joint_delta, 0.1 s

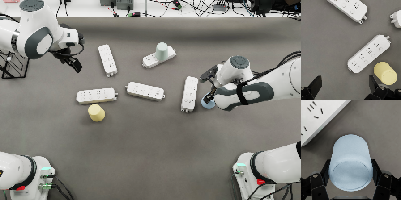R joints 13 2 10 -158 -2 160 -10, 358 -361 60, 0 0 -100, 59 -81 0, 68. L joints -13 -8 -9 -135 -1 127 13, 445 339 242, 0 1 -100, -57 -82 -1, 88. Camera -63 -3 1034, 39 -3 -92, -2 -100 2

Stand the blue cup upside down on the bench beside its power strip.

R501496501498502497500459 L500500500500500500500501
